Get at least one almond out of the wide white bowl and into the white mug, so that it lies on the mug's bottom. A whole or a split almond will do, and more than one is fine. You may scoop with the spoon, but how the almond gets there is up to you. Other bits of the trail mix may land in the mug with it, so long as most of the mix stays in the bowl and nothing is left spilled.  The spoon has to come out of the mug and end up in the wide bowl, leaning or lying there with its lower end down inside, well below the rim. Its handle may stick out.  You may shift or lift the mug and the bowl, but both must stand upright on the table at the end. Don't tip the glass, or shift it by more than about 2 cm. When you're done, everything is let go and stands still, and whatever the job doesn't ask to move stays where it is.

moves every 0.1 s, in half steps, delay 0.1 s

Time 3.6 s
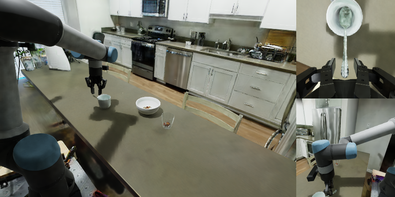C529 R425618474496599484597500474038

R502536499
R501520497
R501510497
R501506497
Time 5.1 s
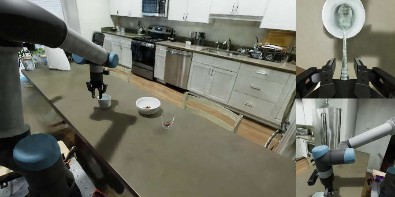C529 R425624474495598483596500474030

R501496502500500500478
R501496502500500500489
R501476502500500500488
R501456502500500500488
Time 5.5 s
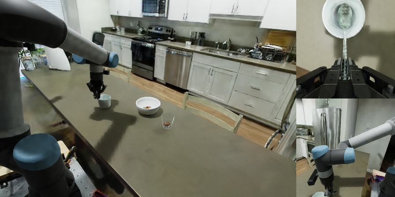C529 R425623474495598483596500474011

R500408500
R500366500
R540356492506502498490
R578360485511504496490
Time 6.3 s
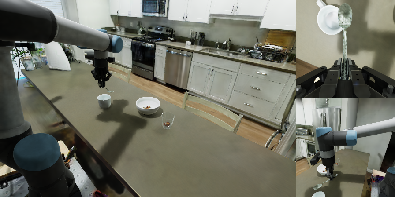C529 R438602472496599489596500472011

R710536458526508491490
R714542456526508491490
R714544456526508491490
R714546456526508491490
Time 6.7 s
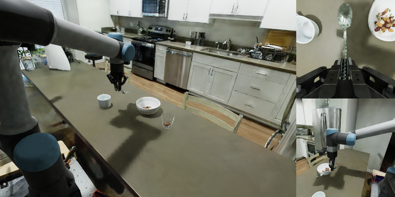C529 R463606467499600499595500468011

R700544459526508491490
R686542462524508489490
R650536468518506491490
R618528473514506493490
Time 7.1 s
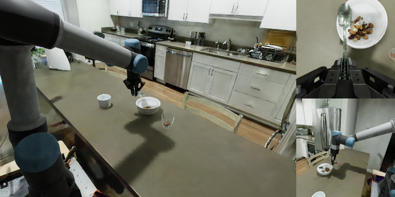C529 R487611462503599510594500465011

R576520482509504497490
R547514488506502498490
R523510494
R511506496
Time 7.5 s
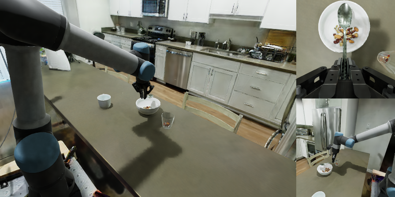C529 R499613460506599515593500463011

R504506499
R502504499
R500504500
hold
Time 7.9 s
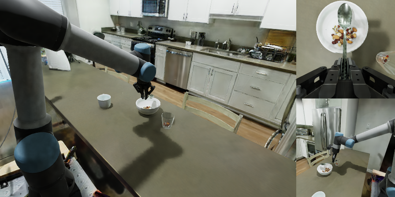C529 R500614460506599515593500463011

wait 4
R500520500
R499540498500498500490
R499574498
R499600498498496501490
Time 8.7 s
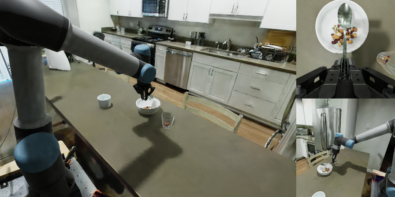C529 R500616460506599515593500464011

R499598498
R499590498
R499564498
R499542498
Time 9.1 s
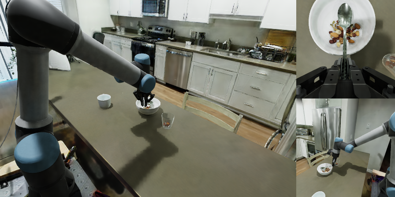C529 R500627459505599515594500465011

R502526499
R502516499
R502510499500500500514
R502506499500500500506
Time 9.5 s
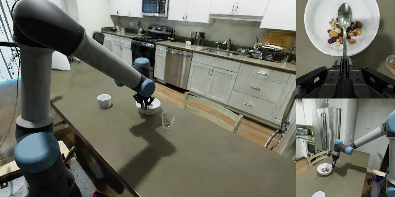C529 R499631459505599515594500465011

R502502499500500500506
R500502500500500500506
hold
hold
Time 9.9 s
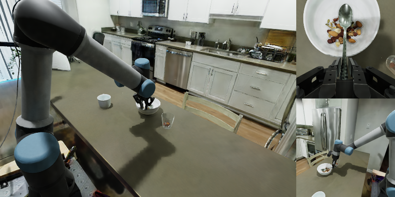C529 R500632459505599515594500465018

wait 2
R502484506
R505466513
R508456529506468498500
R511448543509438497500
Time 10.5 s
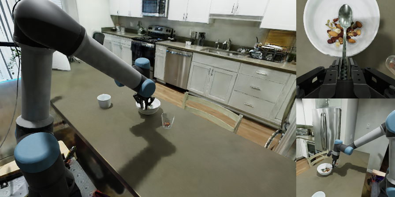C529 R500631460505599515594500465018

R510458554516404497500
R507470557518382498500
R507482557522370501500
R507492555520364503500
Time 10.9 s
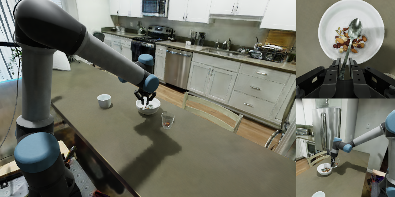C529 R501626465500598521600501499018

R507498550519372506500
R505500545517382507500
R504500537515404505500
R504500528511426507500
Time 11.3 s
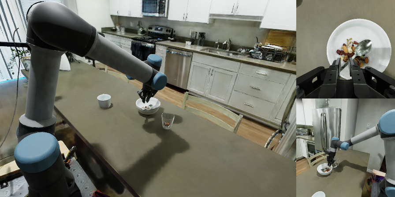C529 R501626471485596524586501551018

R502498518508452504500
R502498512505470502500
R502498506503484501500
R501498504501492502500
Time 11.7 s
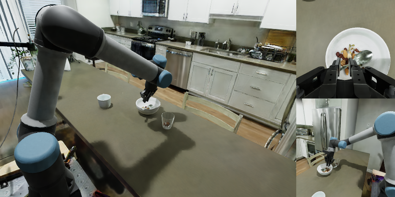C529 R501626474477595523571500570018

R503496501
R503496501
R503496501
hold
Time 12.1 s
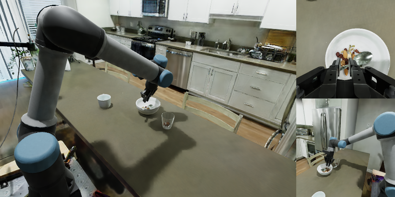C529 R502626474476595522569501572018

hold
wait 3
R494518506
R485536512500498500500
R476560521500496500500
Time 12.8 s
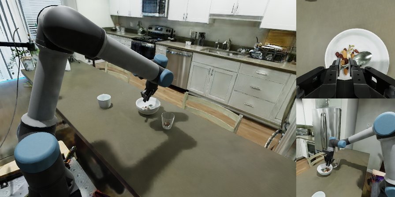C529 R502626475476594522569501572018

R468578528500494500500
R464588530500494500500
R464592530500494500500
R472576523
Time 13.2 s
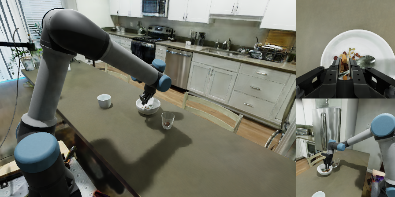C529 R499634477476594522568500573018

R480562516
R486542509
R489526504
R491514503
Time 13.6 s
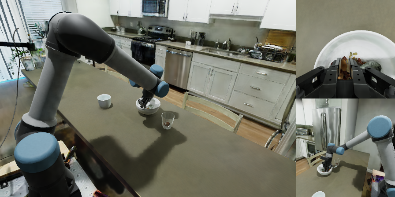C529 R497642479476595522567500574018

R492508501
R492506501
R492504501
R494504500
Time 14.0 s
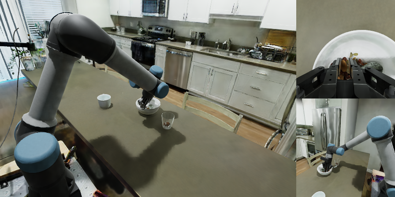C529 R497643480476595522567500574018

R496502501
hold
hold
hold
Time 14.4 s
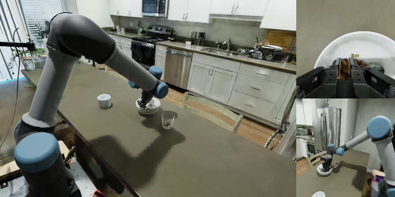C529 R496643480475594522567501574018

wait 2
R502500499500500500482
R500500500500500500482
R500500500500500500482
hold
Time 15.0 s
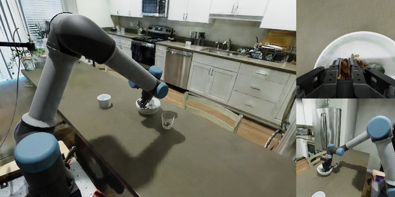C529 R496644480475594522567501574015

R500500500500500500488
R500500500500500500488
R500500500500500500488
R500478500
R502456499
R498404501
R496356501
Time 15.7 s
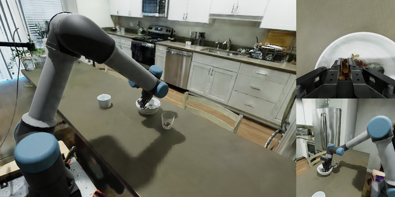C529 R496642480475594521567501574012

R453348512495500493490
R410352521492500488490
R358394531488500483490
R323432539484500480490
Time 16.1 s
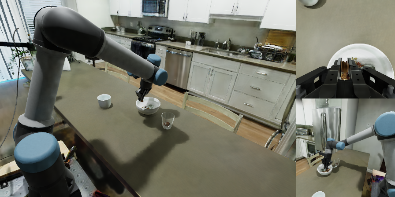C529 R492626481477595520567501574012

R299464543481500477490
R284484544481500475490
R279496546481500475490
R276500545481500475490
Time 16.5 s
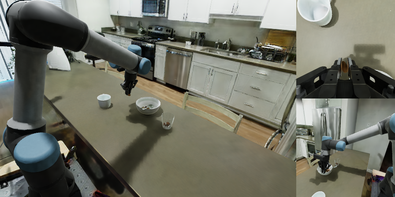C529 R469620486485598512567501574012

R288502543481500477490
R302502540484500478490
R340502533485500482490
R371502526488500485490
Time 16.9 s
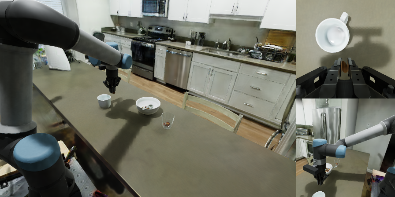C529 R443621492495600504567501574012

R415502517492500490490
R448500510495500493490
R472500506
R488500502
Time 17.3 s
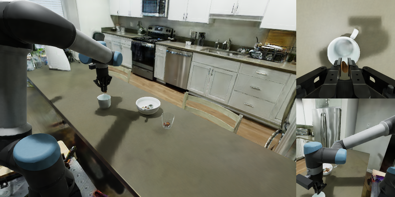C529 R431621494499600500567500574012

R494500502
hold
hold
hold
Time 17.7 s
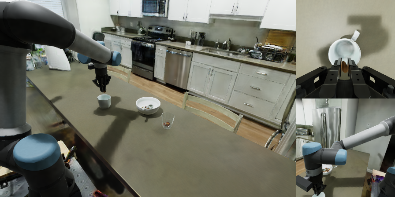C529 R430621494500600500567500574012

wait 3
R500514500
R500528500
R500558500
R500586500
R500602500
R499612498
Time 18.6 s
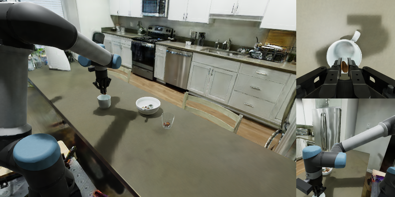C529 R430626495500600500567500574012

R499598498
R499582498
R499558496
R499538496
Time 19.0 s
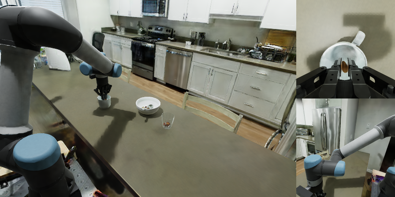C529 R430638495500600500567500574012

R499524496500500500514
R499514498500500500506
R499508498500500500506
R499506498500500500506
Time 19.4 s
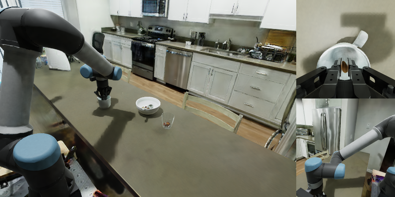C529 R430641495500600500567500574016

R499504498
R499504498
hold
hold
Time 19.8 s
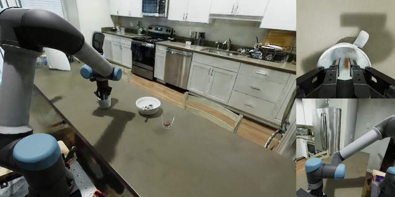C529 R430642495500600500567500574018

hold
R500482500
R500464500
R500422500
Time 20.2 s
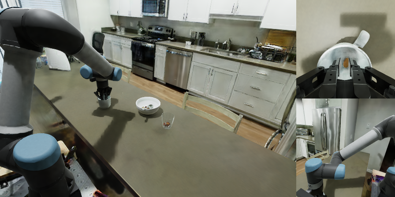C529 R430642494500600500567500574018

R501384502
R511350494
R520328484
R534336471
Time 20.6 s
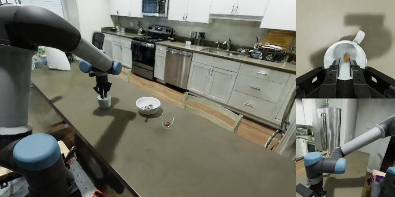C529 R430631494500600499567500574018

R546348463
R546378463502500499540
R541404466502500499540
R530434477502500499540
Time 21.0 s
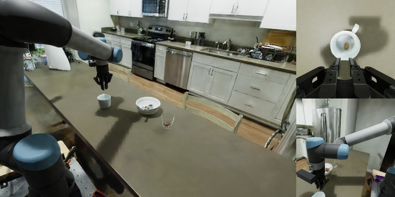C529 R434614490500600499567500574018

R521456486500500500540
R514472493500500500540
R509482497500500500537
R508486499502500499527
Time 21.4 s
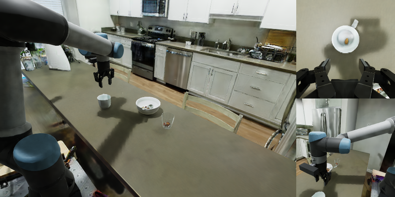C529 R436609488500600499567501575058

R506488500502500499527
R504490501502500499513
R504492501
R503496501
